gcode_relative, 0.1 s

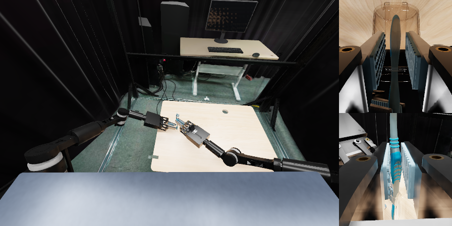R 542 -59 137, 74 66 -13, 66 -75 4, 10. L 552 -31 62, -3 -90 -43, 100 -3 -1, 20. Base. Camera 108 1 746, 64 0 -77, 0 -100 0

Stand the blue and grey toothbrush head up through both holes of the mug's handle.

T1 G91 G1 X-0.1 Y-0.6 Z-1.8 A0.0 B0.0 C0.0 S4.2
T2 G91 G1 X0.0 Y0.0 Z0.0 A0.0 B0.0 C0.0 S13.6
